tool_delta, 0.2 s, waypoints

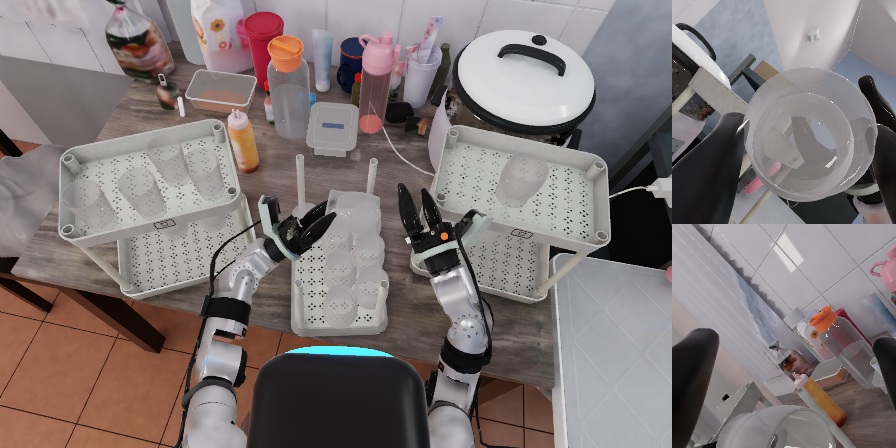R 136 568 394, -33 -28 90, 57 70 43, 77. L 3 627 397, 79 -48 38, 0 -62 -79, 58. Camera 907, 2 86 51, 100 -2 0

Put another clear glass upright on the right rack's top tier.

R466474505522496531501 L546509535495541475487
